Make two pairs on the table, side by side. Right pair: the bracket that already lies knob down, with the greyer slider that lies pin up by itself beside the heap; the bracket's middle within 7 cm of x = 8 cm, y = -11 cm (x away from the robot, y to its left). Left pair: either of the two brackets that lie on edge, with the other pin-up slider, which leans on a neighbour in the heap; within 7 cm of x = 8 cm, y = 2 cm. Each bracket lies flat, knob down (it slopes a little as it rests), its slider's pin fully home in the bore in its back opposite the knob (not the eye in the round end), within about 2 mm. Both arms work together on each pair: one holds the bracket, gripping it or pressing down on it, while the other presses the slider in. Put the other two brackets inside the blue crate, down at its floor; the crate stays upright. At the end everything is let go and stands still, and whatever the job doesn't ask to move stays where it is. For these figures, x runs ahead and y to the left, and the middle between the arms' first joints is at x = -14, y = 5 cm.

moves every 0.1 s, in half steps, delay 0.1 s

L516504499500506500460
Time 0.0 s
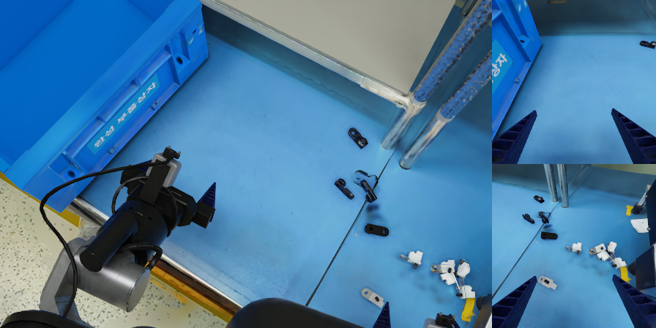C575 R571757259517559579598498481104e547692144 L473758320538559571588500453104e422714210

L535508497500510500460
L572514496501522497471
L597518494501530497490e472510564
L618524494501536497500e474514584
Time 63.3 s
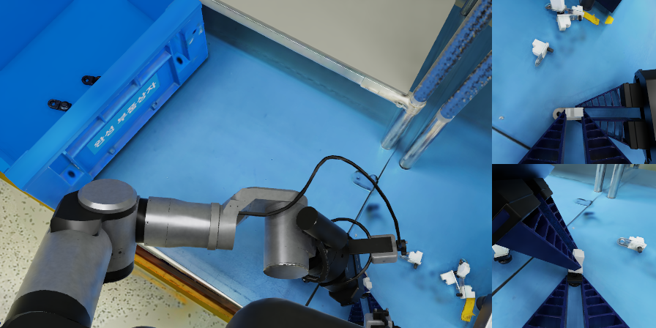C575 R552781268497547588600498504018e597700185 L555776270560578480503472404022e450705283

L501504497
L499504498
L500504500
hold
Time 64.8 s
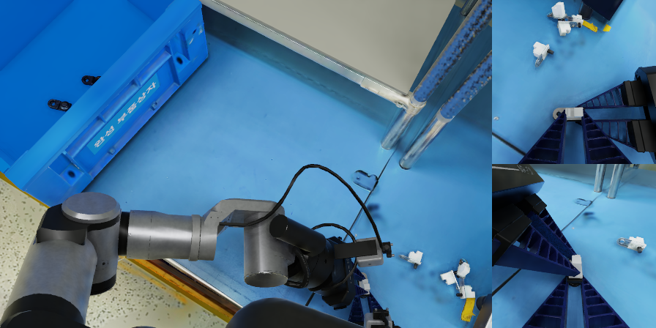C575 R552781268497547588600498504018e597700185 L555778269570569482503473404022e444708280

hold
L497502499
L497502499
L497502499
L497502499
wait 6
L498502501498500501514
L498502501498500501513
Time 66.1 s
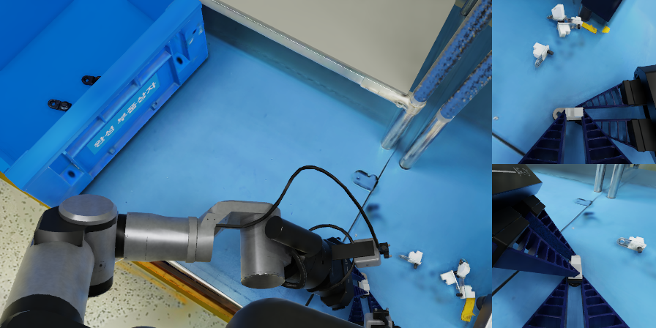C575 R552781268497547588600498504018e597700185 L554778269571568482502473404023e442709279

L499502503500500500510
L499502504
L499502504
hold
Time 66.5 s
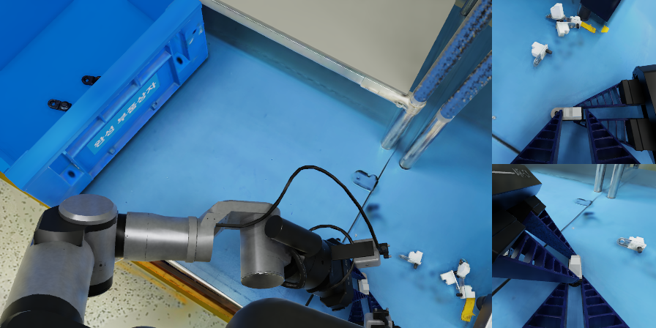C575 R552781268497547588600498504018e597700185 L554778268571568482502472404033e442709279

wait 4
R499502498498500501515 L491492505
R499502498498500501515 L481484506
R500494487500500500512 L464464514
R500486479 L458442520
R512468465 L448434534
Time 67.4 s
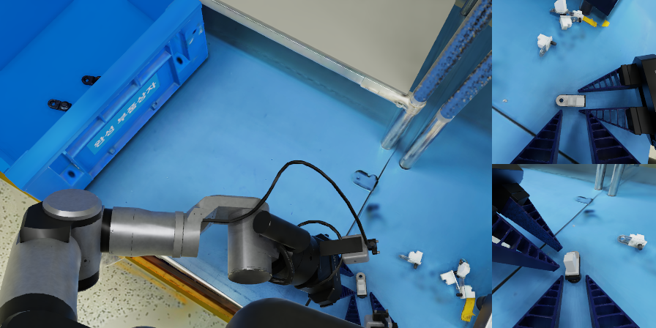C575 R552782266497548587600498504032e598698184 L547775271570569482503472404033e436706281

R523450459 L441434540
R542434468 L452442541
R558424484 L466450532
R555430495 L481464521e473484502
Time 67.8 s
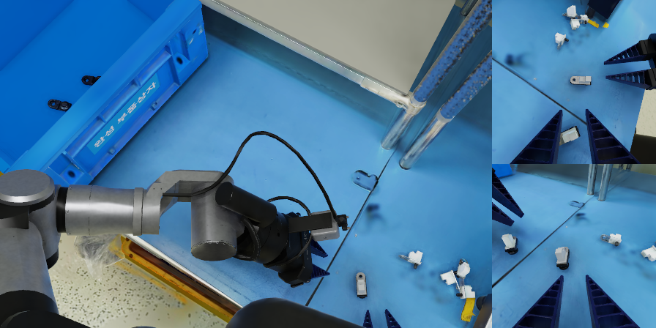C575 R559772259497549587600498504032e604689180 L535765278570569482503472404033e424698285

R539442496 L492472515e483492499
R525460498 L501482504
R517472501 L505486503
R507484502 L508488499
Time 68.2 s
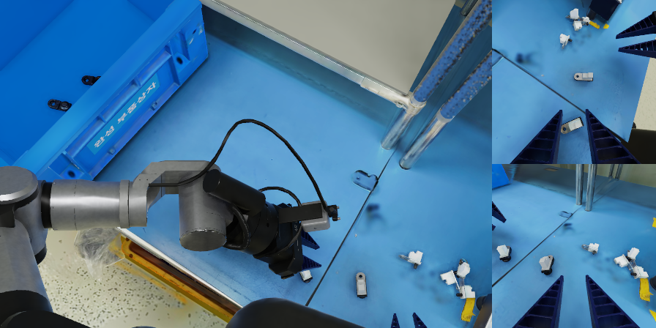C575 R566763257497549587600498504032e610678179 L532762281570569482503472404033e420696286

R501490504 L508488499
R499494503 L508490499
R499494503 L508490499
R499494504 L506492500
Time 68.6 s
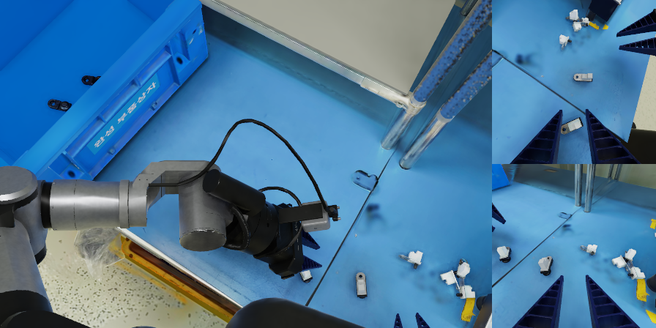C575 R567762257497549587600498504032e610676179 L532762281570569482503472404033e420696286

R499494504 L504494499
R499494504 L502496499
R501496502
hold
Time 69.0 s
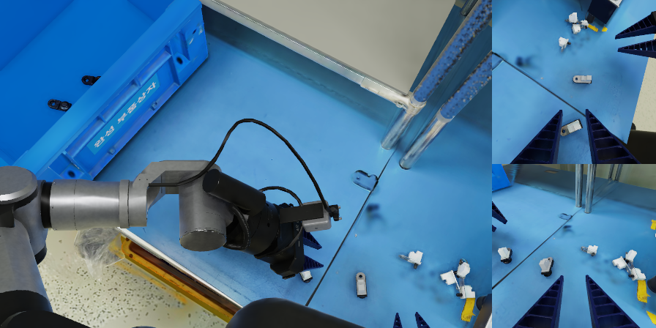C575 R567761257497548588600498504032e610676179 L532761281571568482502472404033e420696286

hold
hold
R488508502501500496500
R476518504501498491500
R449542506501494485500
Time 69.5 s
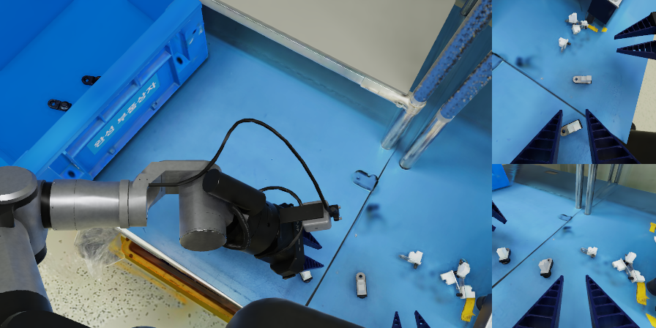C575 R566762258498547588600495505032e609679179 L532761281571568482502472404033e420696286

R433560507503492478500
R437562512503494482500
R452560515502496487500
R478542517502498493500
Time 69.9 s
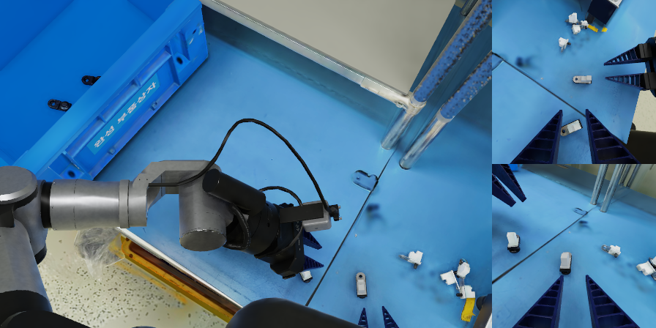C575 R554773261500545589598482509032e600694179 L532761281571568482502472404033e420696286

R492528515
R499514509
R497504503
hold
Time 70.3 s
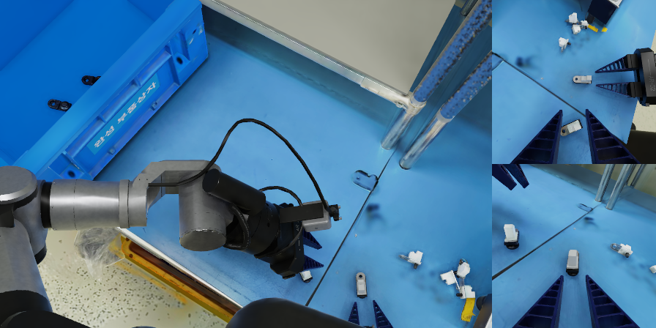C575 R553778263501544590597480509032e596700181 L532761281571568482502472404033e420696286

hold
R497510511
R497520522499500498500
R498520528
R498516526
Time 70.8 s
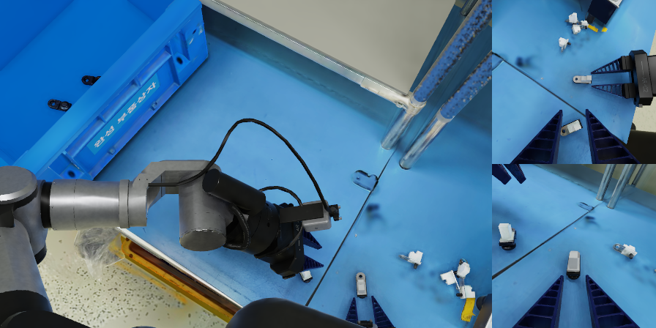C575 R552780266501545589597479509032e595701183 L532761281571568482502472404033e420696286

R499508515
R499504504
R499504498
R499504498
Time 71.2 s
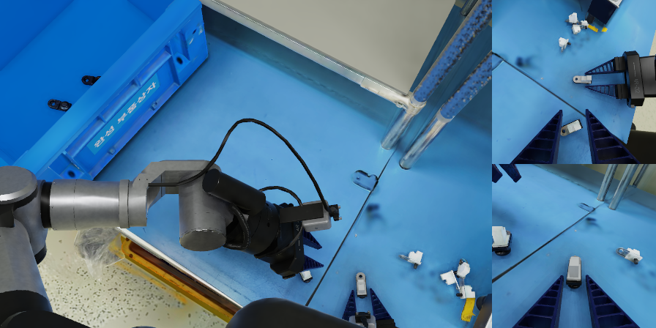C575 R552781269501544590597479509032e594703185 L532761281571568482502472404033e420696286

R499504498
R499504498
R499504498
R499504498
R499504498
R499504498
R499504498
R499504498
R499504498
R499504498499500498468
R499504498499500498468
R501502497500500500482
R501502497500500500483
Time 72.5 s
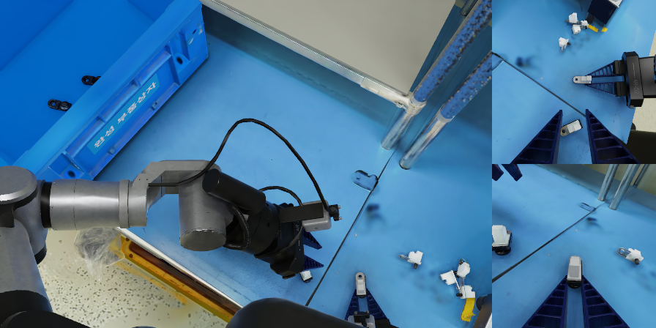C575 R552781269501544590597478509018e594703185 L532761281571568482502472404033e420696286

R499502498500500500483
R499500498
hold
R499500498499502509490
R499500498499504515490
R500500500500504519490
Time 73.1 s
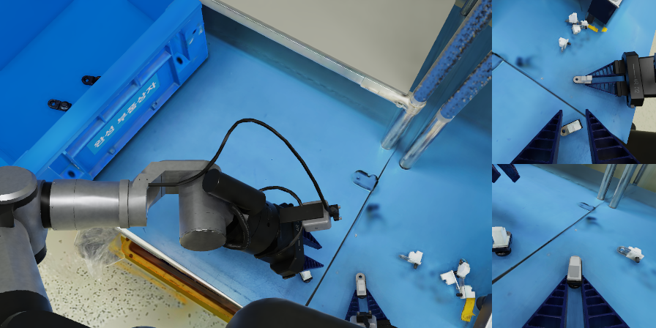C575 R552781268501544590598482508018e594702185 L532761281571568482502472404033e420696286

R500500500501504523490
R500500500502504518490
R501500502500502515490
R501500502501500508490
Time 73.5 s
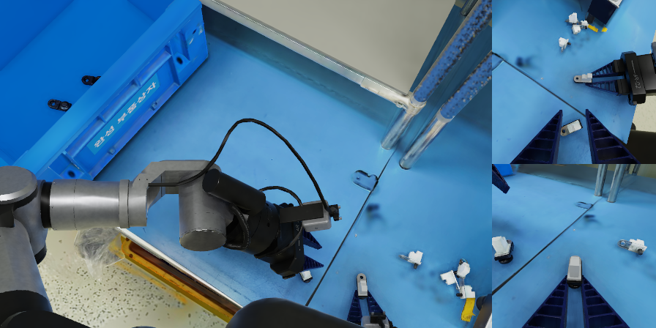C575 R552781268497544590600497504018e596701184 L532761281571568482502472404033e420696286

hold
hold
hold
R500500500500500500515
R500500500500500500515
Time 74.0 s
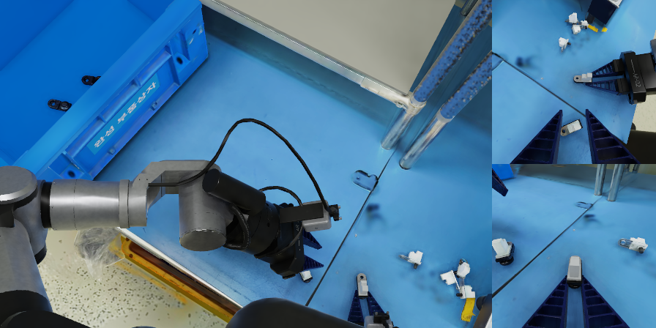C575 R552782268496544590600499504019e596701184 L532761281571568482502472404033e420696286

R499498503500500500512
R497496503
R499496503
R499496503
